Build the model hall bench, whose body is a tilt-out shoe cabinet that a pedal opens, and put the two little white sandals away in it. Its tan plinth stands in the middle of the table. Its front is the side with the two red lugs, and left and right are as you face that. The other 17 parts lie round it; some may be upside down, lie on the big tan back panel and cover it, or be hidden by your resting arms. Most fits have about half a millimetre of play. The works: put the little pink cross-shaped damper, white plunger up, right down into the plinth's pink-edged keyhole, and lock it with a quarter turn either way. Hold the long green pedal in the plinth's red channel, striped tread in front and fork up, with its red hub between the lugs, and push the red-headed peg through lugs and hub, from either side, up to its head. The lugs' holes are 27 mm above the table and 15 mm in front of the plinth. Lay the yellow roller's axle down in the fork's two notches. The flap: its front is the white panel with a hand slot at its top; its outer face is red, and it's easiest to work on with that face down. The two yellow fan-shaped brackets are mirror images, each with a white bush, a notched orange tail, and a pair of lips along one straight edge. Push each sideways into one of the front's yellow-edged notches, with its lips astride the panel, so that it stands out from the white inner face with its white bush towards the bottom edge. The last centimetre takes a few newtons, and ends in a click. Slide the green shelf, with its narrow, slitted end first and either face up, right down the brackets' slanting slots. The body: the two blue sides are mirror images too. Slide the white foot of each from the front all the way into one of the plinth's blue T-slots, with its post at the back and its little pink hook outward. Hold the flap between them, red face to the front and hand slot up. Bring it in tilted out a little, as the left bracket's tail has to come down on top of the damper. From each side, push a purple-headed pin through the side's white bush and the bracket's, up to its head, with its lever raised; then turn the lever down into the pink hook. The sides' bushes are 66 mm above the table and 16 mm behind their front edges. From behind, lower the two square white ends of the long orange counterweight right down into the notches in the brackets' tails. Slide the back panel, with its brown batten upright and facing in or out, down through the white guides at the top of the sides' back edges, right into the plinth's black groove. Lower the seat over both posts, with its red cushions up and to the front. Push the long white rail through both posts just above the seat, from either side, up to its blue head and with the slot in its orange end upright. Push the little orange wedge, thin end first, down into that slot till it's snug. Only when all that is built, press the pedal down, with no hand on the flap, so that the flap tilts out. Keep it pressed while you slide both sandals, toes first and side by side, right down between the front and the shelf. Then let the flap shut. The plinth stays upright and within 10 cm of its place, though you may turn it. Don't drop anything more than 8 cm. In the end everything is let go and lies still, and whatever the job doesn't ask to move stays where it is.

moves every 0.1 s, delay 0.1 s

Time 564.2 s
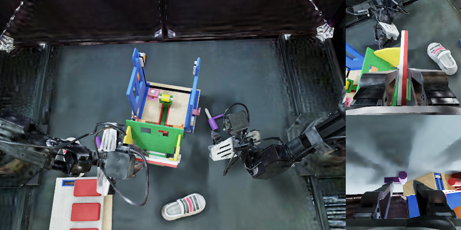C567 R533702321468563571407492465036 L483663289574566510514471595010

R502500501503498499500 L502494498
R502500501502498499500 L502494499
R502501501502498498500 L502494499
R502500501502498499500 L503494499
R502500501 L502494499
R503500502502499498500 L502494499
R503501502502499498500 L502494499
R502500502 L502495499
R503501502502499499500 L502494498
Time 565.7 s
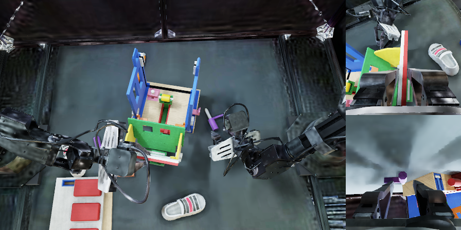C567 R533702321467563571407492464036 L484663291575566509514471595010

R503500502503499499500 L502499516
R503500502502499498500 L501499513
R502501501502498498500 L501500513
R502501502 L501499512
R502500501 L500499511
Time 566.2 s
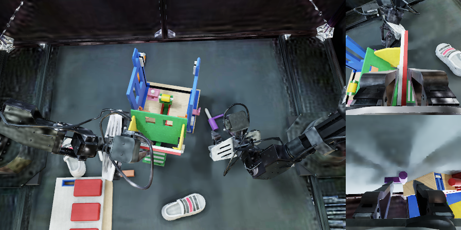C567 R533702321468563571407492465036 L485663297575565509514471595010

R502500501 L501499511
R502501502 L500499508
R502500502 L501497504
R502500501 L501496500
R502501502 L501495499
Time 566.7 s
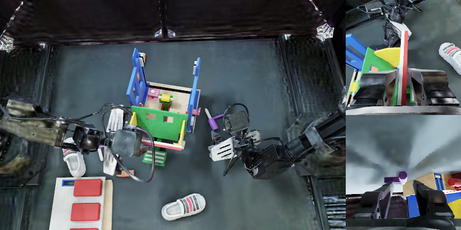C567 R533702321468563571407492464036 L486663300575566509514471595010

R502500502 L501495500
R502500502 L501495499
R502501502 L502496499
R502500502 L502495500
R503501502 L502495499
R502500502 L502495499
R503500502 L502494499
R502500502 L502496500
R502500501 L502495499
R502500502 L502494499
R503501502 L502495499
R502500502 L502494499
R502500502 L502495500
R502500502 L502494499
R503500502 L502496499
R502500502 L502495499
R502500502 L502494499
R502500502 L502495499
R503500502 L502496499
R502500501 L502495499
R502501502 L502495499
R502500502 L502495500
R502500501 L502495500
R502500501 L502495499
R502500502 L502495501
R502500502 L504495503500501498490
R502500501 L504497507
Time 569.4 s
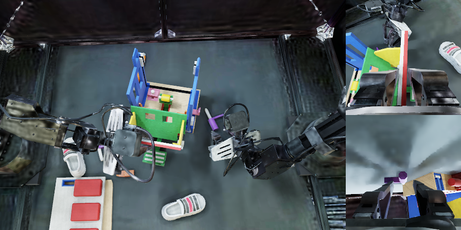C567 R533702321468563571407492464036 L485663300574566509514471595010

R502500502 L505499511500500499490
R502500502 L503500509
R502500502 L503500508
R502500502 L504498508
R502501501 L504498509
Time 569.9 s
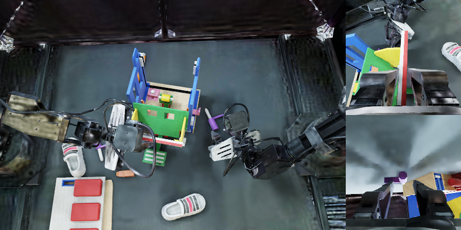C567 R533702321468563571407492464036 L486663302575566508515471595010

R502500502 L505496509
R502500501 L505496509
R502500502 L503496508
R503501502 L501495507
R503500502 L502495507
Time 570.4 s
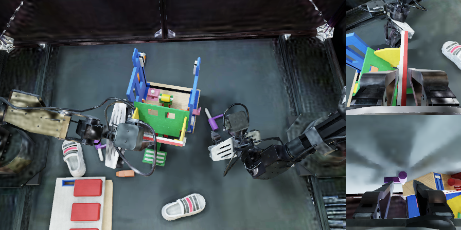C567 R533702321467563571407492464036 L487663303575566507516471594010

R503500501 L501496507
R502500502 L502495507
R502501502 L502495507
R503500502 L502495507
R503501502 L502494507
R503500502 L502495507
R503500502 L501496507
R502501502 L502494506
R503500502 L502495507
R503500502 L502496506
R503501502 L501496507
R503501502 L501496506
R503501501 L502495506
R503500502 L502495506
R503500502 L501496507
R503500502 L501496507
R503501502 L502496506
R503501502 L502495506
R502500501 L501496506
R503501502 L502496507
R503501501 L502495507
R503501501 L501496507
R503501501 L501496507
R502501501 L501496506
R503501502 L502494506500498498490
R502501501 L502494506500497498490
R503501501 L501494503
R503501501 L500494498501499499490
R503501502 L497497497
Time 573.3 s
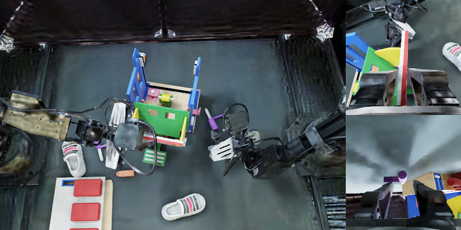C567 R533701321467562571407492464036 L487663303575566508514472595010

R503501502 L496500496501500500490
R503501501 L496499499
R503501502 L496499503
R503501502 L497499504
R503501501 L498499505
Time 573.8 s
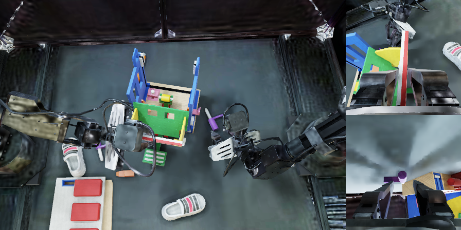C567 R533701321467562571407492464036 L486663303575566510513471595010

R503501502 L499500507
R503501501 L499500507
R503501501 L499499507
R503501501 L499499507
R503501502 L500498507
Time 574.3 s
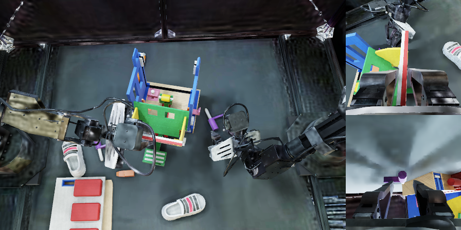C567 R533701321467562571407492464036 L486663303575566508515471595010

R503501501 L501497505
R503501501 L500497505
R503501501 L500497505
R503501501 L501497506
R503502501 L501497505
R503501501 L501497505
R503501502 L500497505
R503501501 L501497505
R503501501 L501497505
R503501501 L501497505
R502501501 L500498505
R503501501 L501496505
R503501501 L501497505
R502501501 L501497505
R503501501 L501497505
R503501501 L501496505
R503501501 L501497505
R503501501 L501497505
R503502500 L501497505
R503501501 L501497505
R502500502 L500498506
R503501501 L501497505
R503501501 L501497505
R503501501 L501497505
R503501501 L501497505
R503501501 L501496505
R503501501 L501497504
R503501502 L500496503
R503502501 L498499499
R503502501 L496500495
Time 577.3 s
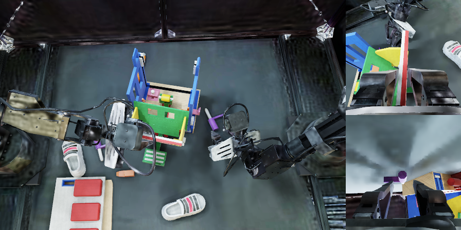C567 R533701321467562571407492464036 L486663303575566509515471595010

R503501501 L496500496
R503502501 L495499496
R503501501 L496500499
R503501501 L497500502
R503501501 L498499505
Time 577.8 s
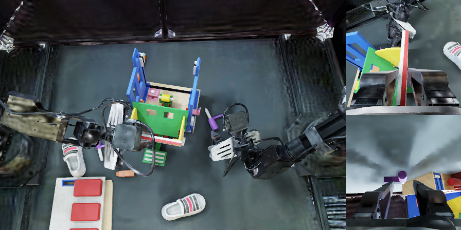C567 R533701321467562571407492464036 L486663303575565510513471595010

R503501501 L498500506
R503501501 L499500506
R503501501 L499500506
R503501501 L499500503
R503502501 L499500503
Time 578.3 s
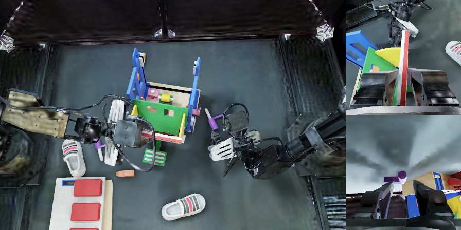C567 R533701321467562571407492464036 L486663305575566510513471595010

R502501501 L499499500
R503501502 L500497498
R503501501 L500498498
R503501501 L500497498
R503502501 L501497498
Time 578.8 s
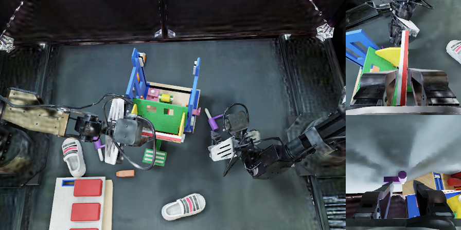C567 R533701321467562571407492464036 L486663306574566510513471595010

R502501500 L500497498
R502501501 L500497498
R503501501 L501497498
R503501502 L501497497
R503502501 L501497498
R503501501 L501496498
R503501502 L501497497
R503502501 L501496497
R503502501 L501496497
R503501501 L501497498
R504501502 L501496498
R502501501 L501497497
R503502501 L501497498
R503501501 L501496498
R503501501 L501497498
R503502501 L501497498
R502501501 L501496498
R503501501 L501497498
R502501501 L501497498
R503501501 L501497498
R503502501 L501497497
R503501501 L501497498
R503501501 L502496500
R503501501 L502495502500501498490
R503501501 L502496506501501498490
R503501501 L502498510501502498490
R503501501 L501497511
R503501501 L501498511500501498490
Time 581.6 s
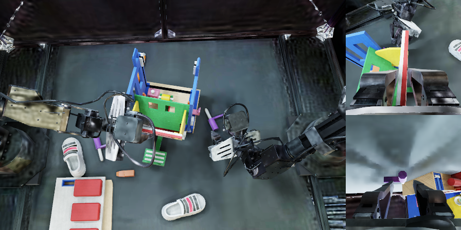C567 R533701321467562571407493464036 L486662308575565509515469594010

R502501501 L501499508
R502501501 L500499506
L501499505
L503499505499501499490
R502501501 L503498503
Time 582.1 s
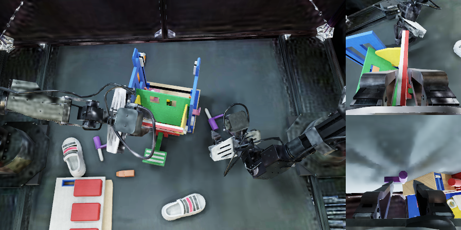C567 R533701322467562571407493464036 L487662312576564509515469594010

R502501500 L502499502
L502499501
L501500500
L500498498
L500498499
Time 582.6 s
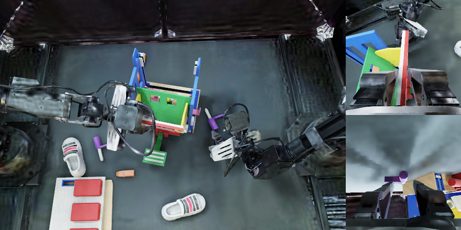C567 R533701322467562571407493463036 L487662313577564508515469594010

L501498498
L500498498
L500498498
L500498498
L500498498
L500498498
L500498499
L501498498
L500499498
L500498498
L500499498
hold
L500498498
L500498498
hold
L500498499
L500498499
hold
hold
L500499498
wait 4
L499504498501501501490
L497509496501502503490
L497509497
L496509498
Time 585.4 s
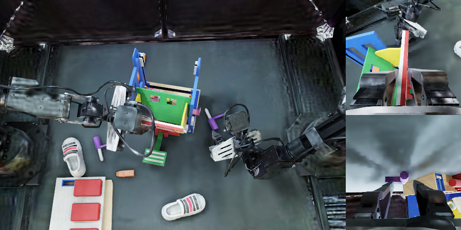C567 R534702322467562572407494463036 L487661312577564508516469594010

L497508499
L497509500
L498507500500500502490
L498507500
L501503501500499501490
L503501502
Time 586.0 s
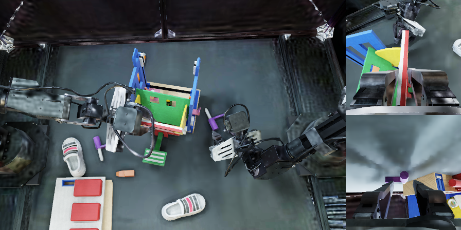C567 R534702322467562572407494463036 L486662312576564508516469594010

L504500505500498501490
L505500507
L505501507500497501490
L505501507500497501490
L505502507
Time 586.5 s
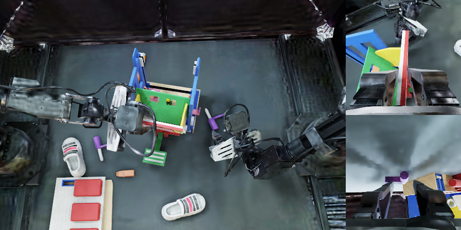C567 R534702322467562572407494463036 L487662313576565509515470594010

L504501507
L503501505
L502499504
L502499504
L503499503
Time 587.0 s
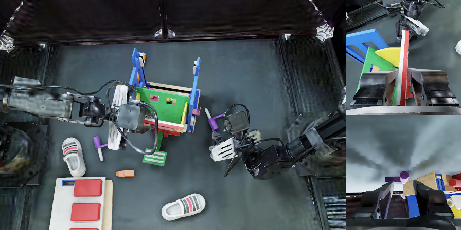C567 R534702322467562572407494463036 L487662313575565510514470594010

L502499504
L502499504
L502499503
L503499503
L503500503
L502500503
L503499504
L502499503
L502499503
L503499503
L502500504
L502499503
L503499504
L503500504
L502501503
L502499504
L503500503
L503500503
L502499503
L503500503
L503500503
L503500503
L502499503
L504500506
L505502507501498500490
L506503510
L506501510
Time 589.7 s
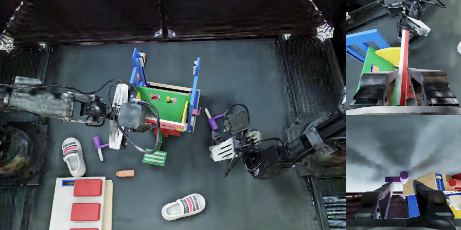C567 R534702322467562572407494463036 L488662314575565511513470594010

L506500511
L505500512500498500490
L505500509
L505500507
L502500504
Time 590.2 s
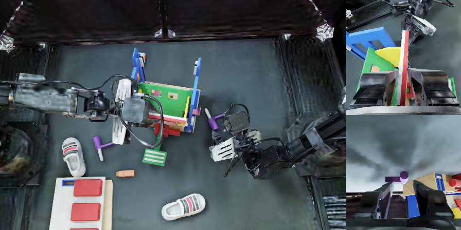C567 R534702322467562572407494463036 L489662317575565512512470595010

L501498502
L501499502
hold
hold
L501498502
L501498501
L501499502
L501497502
L501498501
hold
hold
L501498502
L501498501
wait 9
L499504502
L499509503500499501490
L499508502
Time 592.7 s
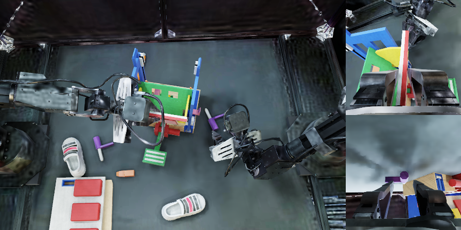C567 R534702322467562572407494463036 L489662318575565512511469595010

L498510501
L497511500
L497513499
L496514499
L496513499
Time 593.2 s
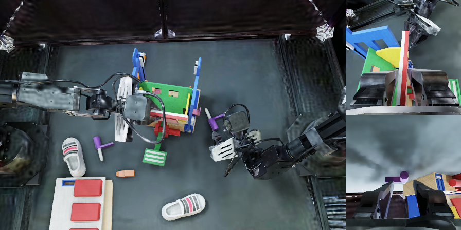C567 R534702322467562572407494463036 L490663319575565513510469595011

L496513498
L497506497
L498502496500502500490
L497504496
L497503496
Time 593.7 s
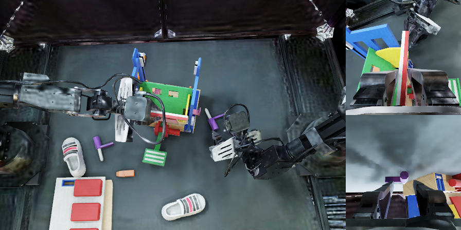C567 R534702322467562572407494463036 L490664319575565513511469594011

L497503496
L497503496
L497504496
L497503496
L497503496
L497503496
L497503496
L497503496
L497504496
L497504496
L497503496
L497504496
L497503496
L497503496
L497504496
L497504496
L497504497
L497504497
L497503496
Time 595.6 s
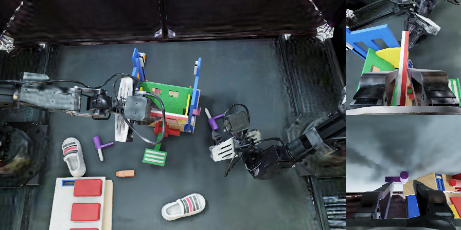C567 R534702322467562572407494463036 L490664320575565513511469594011

L497504497
L497505497
L497503496
L497505497
L495510494500501502490
L494514493500501503490
L493516492500502504490
L493516492500502504490
L494515493500502503490
L494515494500502503490
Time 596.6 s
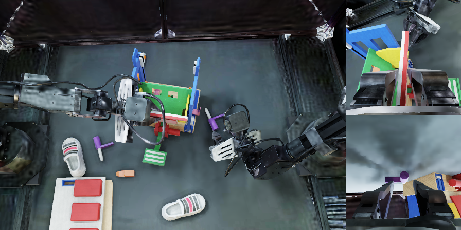C567 R534702322467562572407494463036 L490665319575565513511469594010

L496509496499501502490
L498502499500500501490
L497503498
L498504497
L497503497
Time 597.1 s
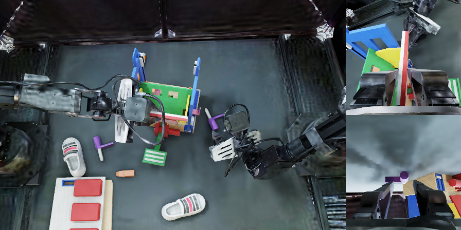C567 R534702322467562572407494463036 L490665319575564513510469594011

L497504497
L498503497
L497504497
L498503497
L498504497
L498504497
L498503497
L497504497
L498503497
L498504497
L498503496
L498504497
L498504497
L497504497
L497504496
L498504498
L498503498
L498503498
L498503498
L498503497
L498504497
L498503498
R498503505 L496509498499501502490
R497508509501500500500 L493514498499501504490
R496514515 L495506497499501502490
R496516519 L496502497499500501490
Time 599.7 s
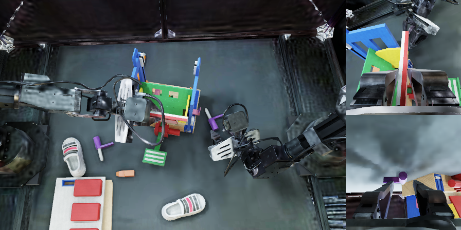C567 R532703323466561571408493462036 L490665319575564512511469594011

R497514516 L496501498
R498512513 L496498497500501500490
R498511512 L497498497
R498509510 L497498497
R500508509 L497496494
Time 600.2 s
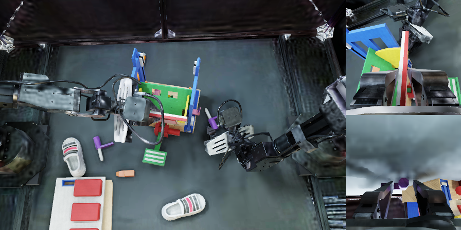C567 R530707328466561572408494462036 L489665319575565512511469595011

R499506506 L497496492500502500490
R499504504 L498497493
R499501502 L498496494
R498500500498501501500 L499496496
L499496498
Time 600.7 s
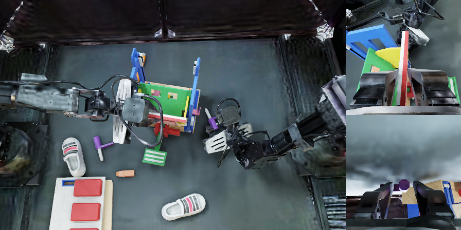C567 R530708329466561572408494461036 L489664318575565512512469595011

L500494500500500498490
L500495500
L500495500
L500496499
L499496499
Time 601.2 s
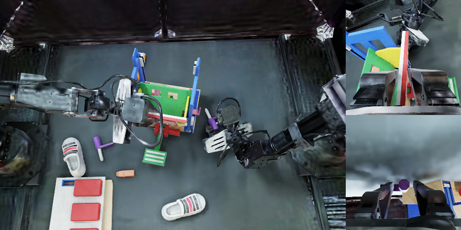C567 R530708330466561572408493462036 L489663318575565512512469594011

L499497499
L499498499
L499498499
L499497499
L500497499
L499497499
L499497499
L499497500
L499498499
L499497499
L499498499
L499497500
L499497499
L499497499
L499498499
L499498499
L500497499
L499497499
L499497499
L499498499
L499497499
R500501500500500500464 L499497499
R500501500500500500464 L499497500
R501500500501500500478 L499497499
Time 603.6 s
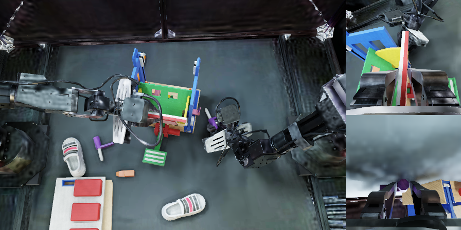C567 R529708329466562571408493462020 L489663318576564512512469594011

R501500500501501500484 L499498499
R500500500501500500484 L499497499
R500500501501500500484 L499497499
L499498499
L499498500
L499497499
L499497499
L500497499
L499498499
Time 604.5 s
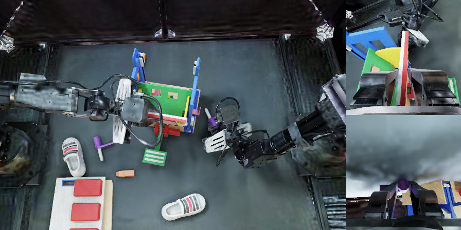C567 R529708330466561571408493463017 L489663318576564512512469594011

L499497499
L499497500
L499498499
L499497499
L499498499
L500497499
L499497499
L499497500
L499498499
L499497499
L499497499
L499498500
L500498499
L500498499
L499497499
L499498499
L499497499
L499497499
L499498499
R500496500 L499498499
R502492501501500499490 L499497499
R507485499502497496490 L499497500
R509477497504494495490 L499498499
R518480495509486489490 L499497499
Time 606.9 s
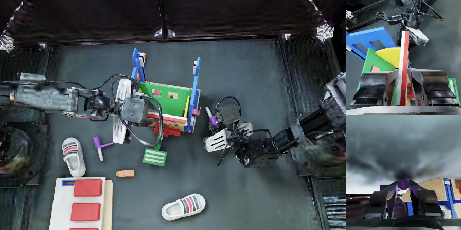C567 R530705330467561572408497461017 L489663318576564512512469594011

R524485494513480485490 L499497499
R529489493517475482490 L499498499
R530491493519472481490 L499497499
R529492492520470481490 L500497500
R528492492520469481490 L499498499
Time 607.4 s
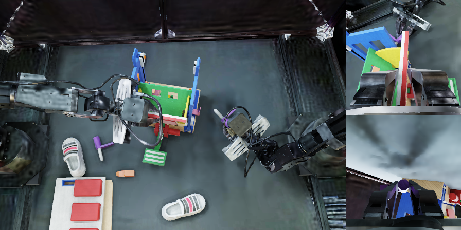C567 R541700327456553572430529435017 L489663318576564512512469594011

R520491491521469483490 L499498499
R512489490522470485490 L499497499
R491490493525475486490 L499498499
R474491496527480487490 L499498500
R464493502526487489490 L499498499
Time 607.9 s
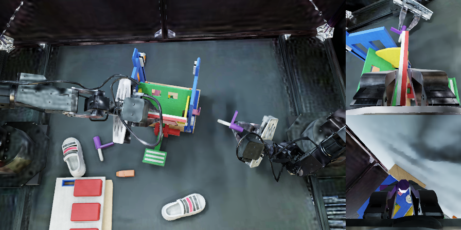C567 R545696322438544565470563428017 L489663318576564512512469594010

R461496507524491490490 L499497499
R471498508518495493490 L499498499
R481500507511498496490 L499497499
R492500504505500498490 L499497500
R497499502501500500490 L499498499
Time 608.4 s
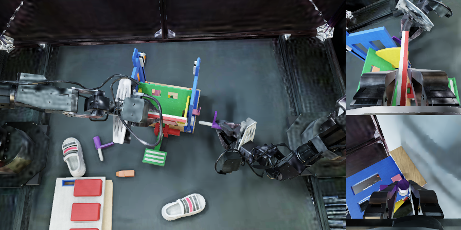C567 R531694323433531567490586450017 L489663318576564512512469594010

R500499503 L499498499
R501500503 L499498499
R501500503 L499498499
R501500503 L499498499
R501499503
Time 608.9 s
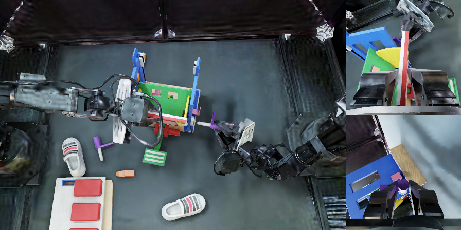C567 R530694322432531567491587451017 L489663318576564512512469594010

R502500504
R502500504
R502500504
R501500503
R502500503
R502500504
R501500503
R502500504
R502500504
R502500504
R501500503
R502500503
R502500504
R502500504
R502500504
R502500503
R502500503
R502500504
R501499503
R501500503
R500500506
R499500507499502500490
R498500508
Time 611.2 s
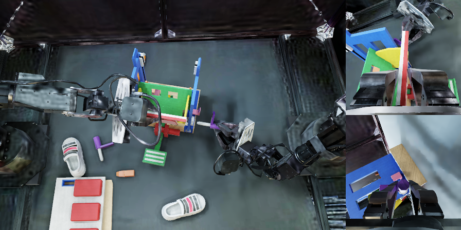C567 R529694323432530567491587451017 L489662318576564512511469594010

R497500505499501499490
R497500502
R498499500499500500490
hold
hold
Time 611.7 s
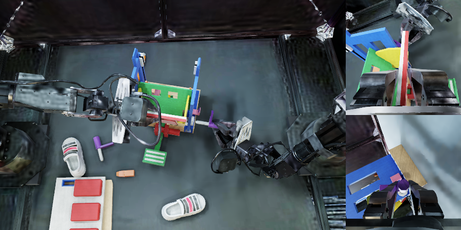C567 R528694323432532567492587451017 L489662318576564512511469594010

R500498501
R500498501
R501499501
R500499502
R500498502
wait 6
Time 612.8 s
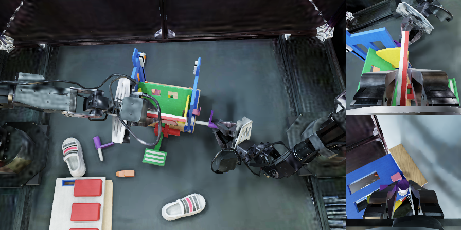C567 R528694323432532566492586450017 L489662318576564512511469594010

hold
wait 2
R500502501 L500503501500500501490
R500504503500500499490 L500505500
R498504503 L497509501501500503490
R496503503 L495512500500500503490
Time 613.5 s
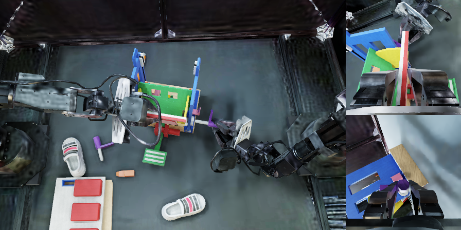C567 R528694324432532566492586450017 L489663318576564511512469594010

R495503501 L498507500500500502490
R495503501 L500501500500500500490
R495503500 L502497500
R497504500 L502497501
R495503500 L502497500
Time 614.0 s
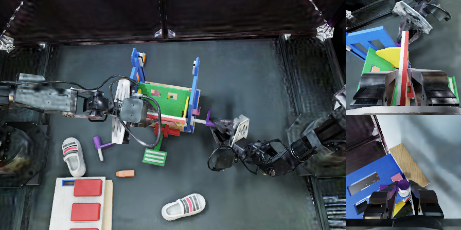C567 R526694325433532566491586450017 L488663318576565511512469594010

R494503502501501500490 L502496501
R494502501 L502497501
R496502502 L501498501
R498500501 L502497501
R499499499501500500490 L502497501
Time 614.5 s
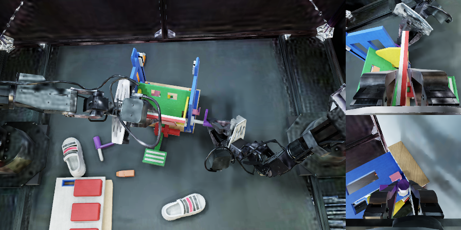C567 R524694324433532567491586450017 L488663318575565511512469594010

R498498499 L502497501
R499499499 L502497501
L501497501
L502496501
L502497500
L502497501
L502497501
L502496501
L502497501
L502496501
L502497501
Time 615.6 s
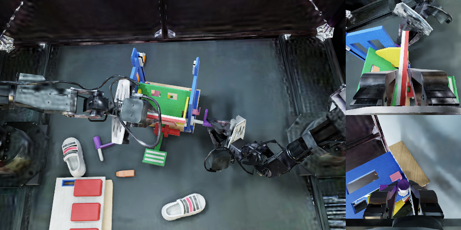C567 R524694324433531567491586451017 L488663318575565511512469594011

L502496501
L502496501
L502497501
L502497501
L502496501
L502496501
L502497501
L502497501
L502498501
L501497501
L501498501
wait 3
R499501500
R499502500
R498503500
R497504499
